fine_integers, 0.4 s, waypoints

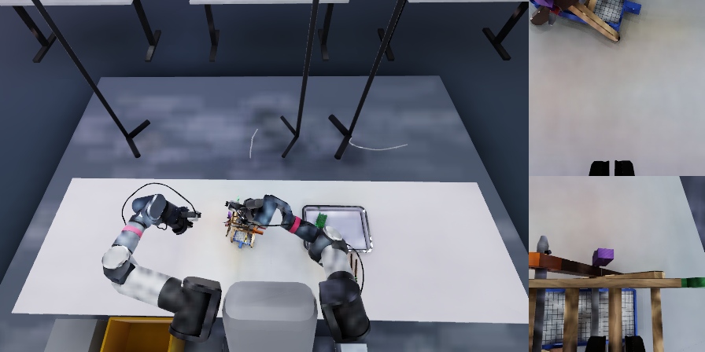R 422 126 220, 33 44 -83, 94 -25 24, 9. L 357 366 217, 1 -42 -91, -100 -1 0, 0. Camera -103 4 1400, 53 2 -85, 2 -100 -1
42233,12567,22041,-22232,-18329,-8376,882,35722,36626,21677,19954,-19664,4422,0

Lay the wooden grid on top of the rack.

42547,12458,20528,-22247,-18344,-8346,0,35732,36615,21683,19948,-19679,4425,0
